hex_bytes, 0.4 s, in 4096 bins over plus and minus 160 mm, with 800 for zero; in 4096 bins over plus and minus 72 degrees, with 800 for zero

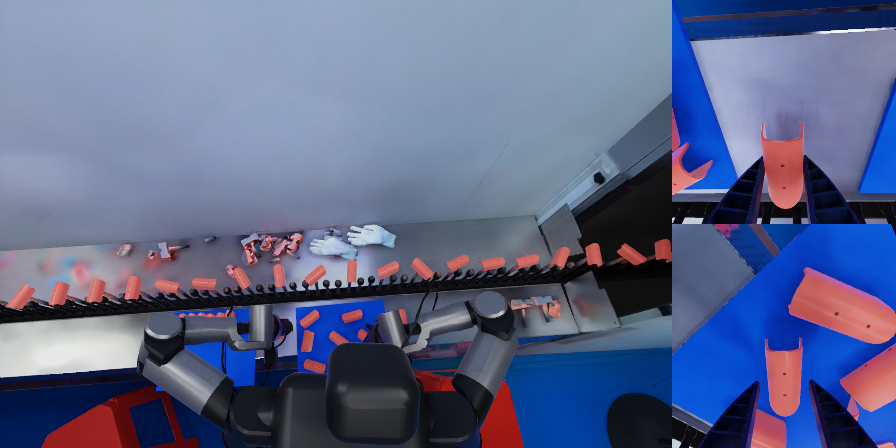R 106 1240 172, -14 99 9, -56 0 -83, 42. L -221 1247 206, 0 99 16, -100 1 -6, 30. Camera 1291, -1 89 45, 100 1 0

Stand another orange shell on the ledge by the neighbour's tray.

7FF7FC84A80080080095A80E80284A800800800CE9
